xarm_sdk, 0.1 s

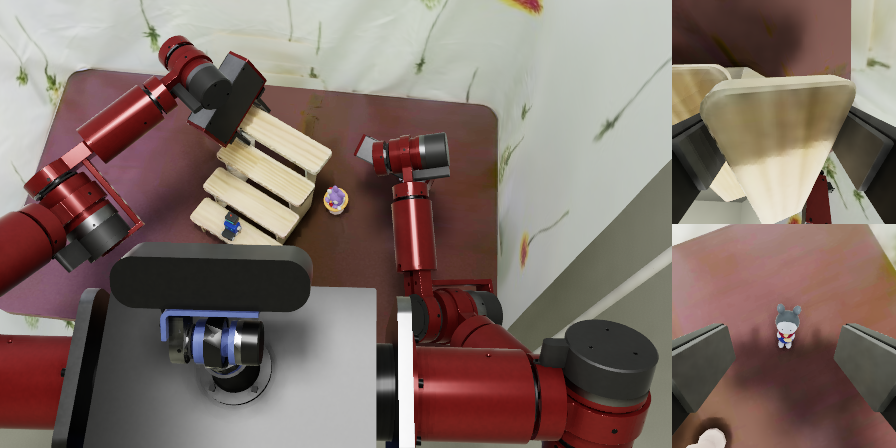R 524 -228 80, 44 -23 -86, -47 -88 0, 74. L 556 79 174, 16 -30 -94, 82 -49 29, 64. Camera -120 -104 1229, 40 1 -92, 3 -100 0
right.set_servo_cartesian([523.6, -228.4, 80.4, -179.8, -30.1, -28.2])
right.set_gripper_position(808)
left.set_servo_cartesian([556.4, 79.5, 174.2, 162.7, 9.6, 56.4])
left.set_gripper_position(695)

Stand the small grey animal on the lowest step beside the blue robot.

right.set_servo_cartesian([527.6, -232.3, 67.3, -179.8, -30.1, -28.6])
right.set_gripper_position(676)
left.set_servo_cartesian([556.4, 79.4, 174.2, 162.7, 9.6, 56.5])
left.set_gripper_position(626)
